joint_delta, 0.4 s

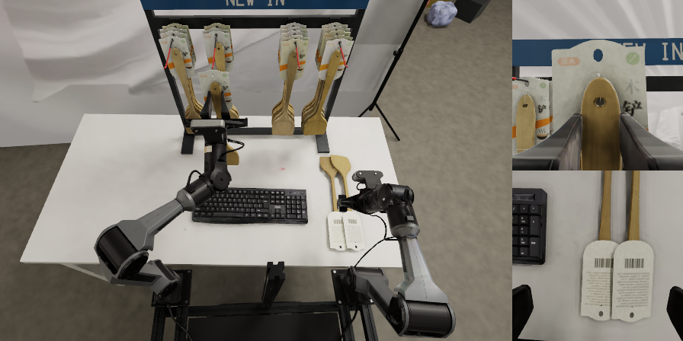R joints -14 61 -49 6 67 -5, 210 -295 203, 30 7 -95, 1 -100 -7, 99. L joints -45 84 -65 -50 -57 55, 393 127 488, 92 1 38, 2 -100 0, 27. Camera -146 24 1016, 51 0 -86, 0 -100 0

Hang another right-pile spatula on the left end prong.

R462465511441490458499 L515520482506501497473
